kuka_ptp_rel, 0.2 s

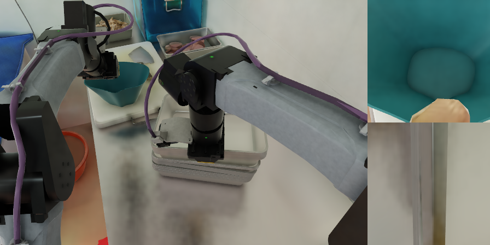R joints 38 119 114 -78 11 -47, 357 7 160, 22 -7 -97, 97 -10 22, 8. L joints 4 129 124 -39 0 0, 606 279 200, 72 6 -70, 8 -100 0, 33. Camera 20 52 595, 70 1 -71, 1 -100 0

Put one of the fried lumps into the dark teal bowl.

R: PTP_REL {A1 -0.07, A2 -0.54, A3 -4.23, A4 4.05, A5 -0.10, A6 -0.33}
R: GRIP(0.0)
L: PTP_REL {A1 -0.06, A2 5.78, A3 4.88, A4 -0.79, A5 -0.02, A6 -0.07}
L: GRIP(28.6)
